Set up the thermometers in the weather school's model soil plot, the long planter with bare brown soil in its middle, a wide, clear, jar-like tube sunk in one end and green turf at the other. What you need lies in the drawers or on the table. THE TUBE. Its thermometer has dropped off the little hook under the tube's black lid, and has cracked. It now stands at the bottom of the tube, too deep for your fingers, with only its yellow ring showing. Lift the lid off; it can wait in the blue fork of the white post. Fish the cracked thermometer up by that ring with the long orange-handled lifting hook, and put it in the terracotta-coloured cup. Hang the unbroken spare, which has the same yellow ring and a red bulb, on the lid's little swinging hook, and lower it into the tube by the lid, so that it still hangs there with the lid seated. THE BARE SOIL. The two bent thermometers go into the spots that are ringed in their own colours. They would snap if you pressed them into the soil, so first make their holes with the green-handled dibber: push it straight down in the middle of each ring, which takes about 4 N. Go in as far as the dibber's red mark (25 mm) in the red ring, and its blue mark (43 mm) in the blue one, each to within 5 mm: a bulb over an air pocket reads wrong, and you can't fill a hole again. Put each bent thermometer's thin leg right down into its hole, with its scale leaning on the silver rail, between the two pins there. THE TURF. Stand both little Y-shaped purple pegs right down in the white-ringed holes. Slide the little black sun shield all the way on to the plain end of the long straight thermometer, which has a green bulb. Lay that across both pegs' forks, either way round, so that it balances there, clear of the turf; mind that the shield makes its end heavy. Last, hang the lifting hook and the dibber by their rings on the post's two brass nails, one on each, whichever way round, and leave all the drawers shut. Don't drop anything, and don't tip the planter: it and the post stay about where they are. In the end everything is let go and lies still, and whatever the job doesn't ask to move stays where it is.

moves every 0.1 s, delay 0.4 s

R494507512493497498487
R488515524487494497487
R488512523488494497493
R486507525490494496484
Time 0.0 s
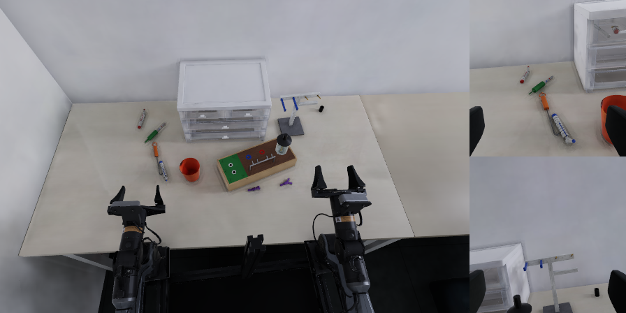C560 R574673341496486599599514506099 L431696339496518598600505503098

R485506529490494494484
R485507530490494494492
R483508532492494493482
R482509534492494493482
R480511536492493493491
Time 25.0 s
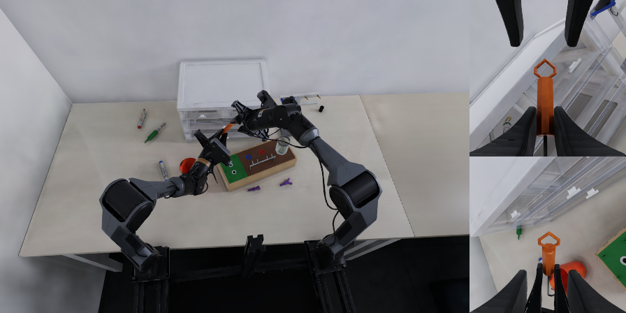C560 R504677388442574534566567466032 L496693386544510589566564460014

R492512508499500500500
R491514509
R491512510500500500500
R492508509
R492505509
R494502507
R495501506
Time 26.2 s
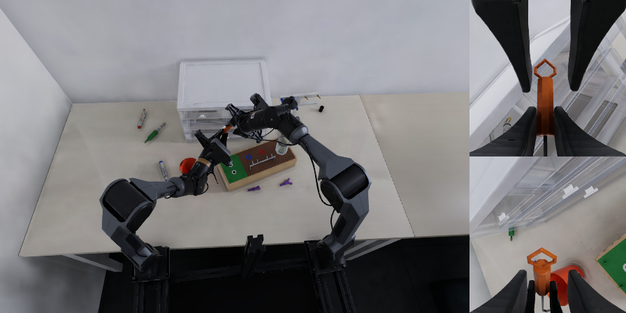C560 R500685391443577531568564465032 L496693386544510589566564461014

R498497503
R499497503
R499497503
R499497503
R499497503
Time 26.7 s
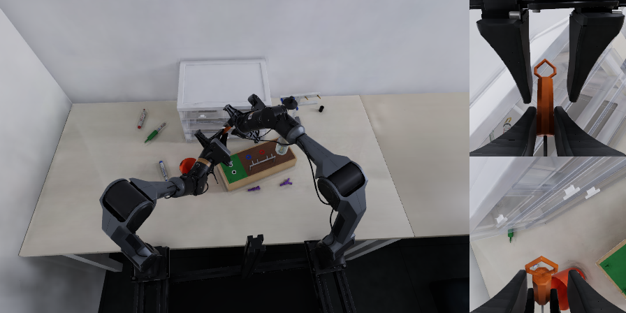C560 R499687392444577531568564465032 L496693386544510589566564461014

R499497503
R499497503
R499497503
R499497503
R499498502
R499498501
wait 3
R500499500500500500495
R500500500500500500495
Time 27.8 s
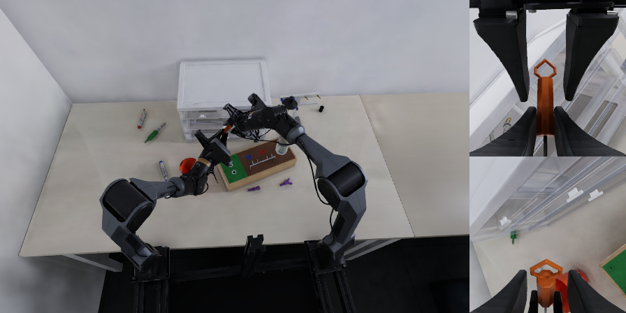C560 R498686393443576532568565466032 L496693386544510589566564461014

R500500500500500500490
R500500500500500500490
R500500500500500500490
R500500500500500500491
R500500500500500500492
R500500500500500500493
R500500500500500500494
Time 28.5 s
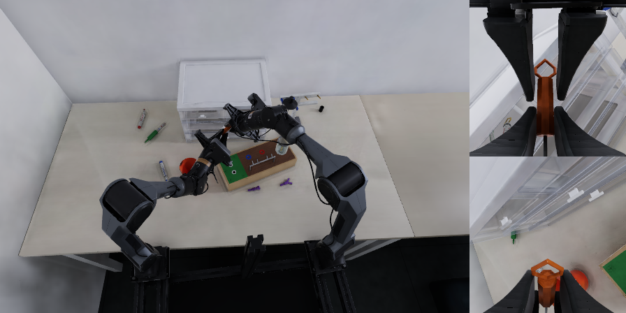C560 R498686393443576532567565466018 L496693386544510589566564461014

R500500500500500500495
R500501500500500500505 L500500500500500500515
L500500500500500500515
L500500500500500500510
hold
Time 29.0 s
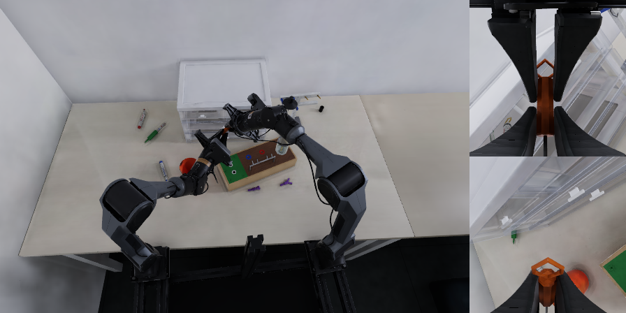C560 R498686393443575532567566466013 L496693386544510589566564461014

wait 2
R512497500504500493500 L495499489
R524493500508501487500 L489499477
R533490500511502482500 L475499474497499501500
R537487498511502481500 L464500478494497502500
R528491497507502486500 L471501487494497502500
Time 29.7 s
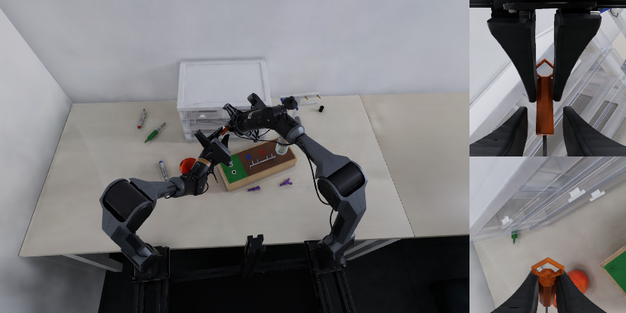C560 R498686393443576533568565466013 L496693386544510589566564461028

R524494496506502488500 L467506494491495503500
R524495496505503488500 L461509498489493504500
R526494496506503487500 L454511499487491504500
R520494497504502490500 L466510498489494503500
R522493497505503489500 L468515503488493503505
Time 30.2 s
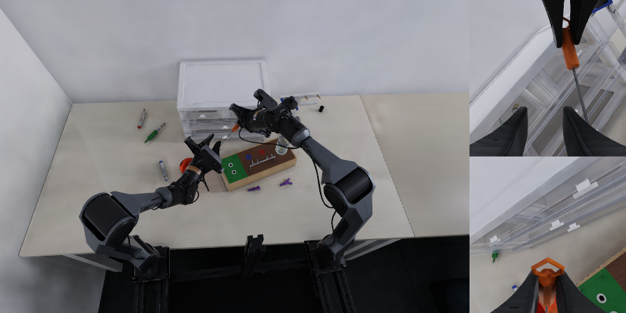C560 R508682394459579545579555475013 L488691378542513590566564460028

R526493497507503487500 L467519509485492503505
R527493497507503487500 L467519511485492503500
R529492497508504486500 L469519516484492503500
R530491497508504485500 L470521519484492503500
R528492498507504487500 L474520518485493502500
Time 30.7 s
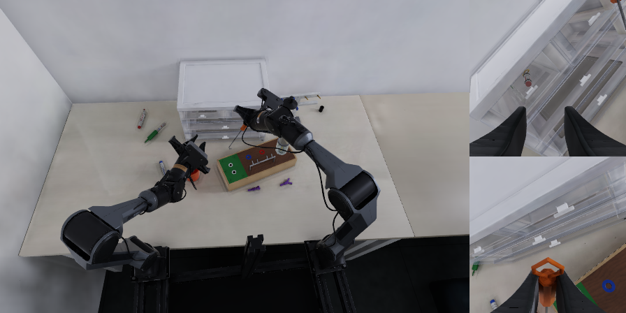C560 R514680394471580552587545478013 L474693378533526591568560458031

R529491498508504487500 L474525519483494501500
R530491498508504486500 L473527520482494501500
R529491498508504486500 L475525519483494501500
R529490498508504486500 L475525519483495500505
R530490498509504486500 L473526520482495499505
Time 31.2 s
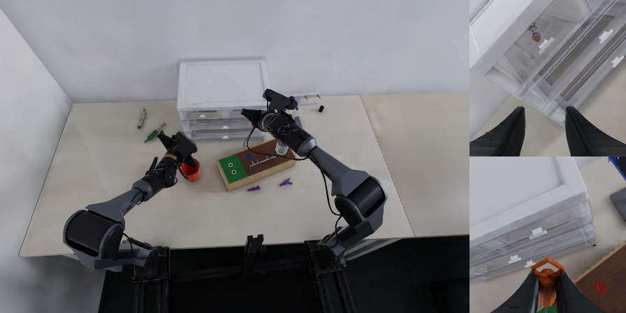C560 R523677394486577563593532481013 L461699385521544587572553455032

R529491498508504486500 L474525518483495498500
R529490498508504486500 L473526518483496497500
R529490498508504486500 L473526519482497496500
R529489497509504486500 L472526520482497496500
R525493498508504489500 L472526519483497494500
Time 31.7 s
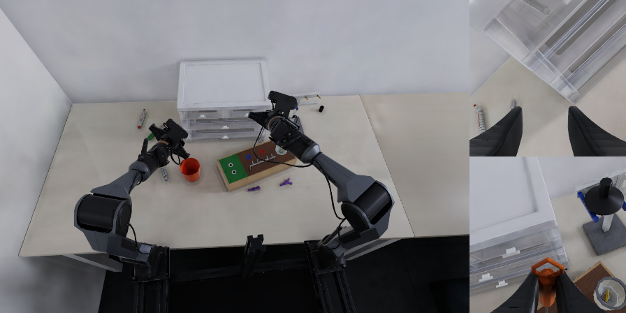C560 R531674394501570572597517483013 L451708395514562577576543451036

R522497498506504491500 L472526519483498494500
R519500498505504492500 L472526519483499494500
R515500498504503494500 L481519512488500495500
R511502498503503497500 L480519511489501495500
R508504498502503499500 L477521514488501494500
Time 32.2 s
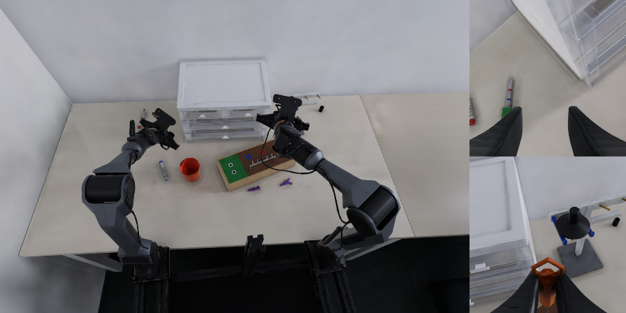C560 R539673394513560579598502482013 L439716404515576564581528448036

R506506498 L475522517488501492500
R505505499 L480518511490501493500
R504502499 L484515508492502494500
R503500499 L487513507493503495500
R503499499 L489511506494503495500
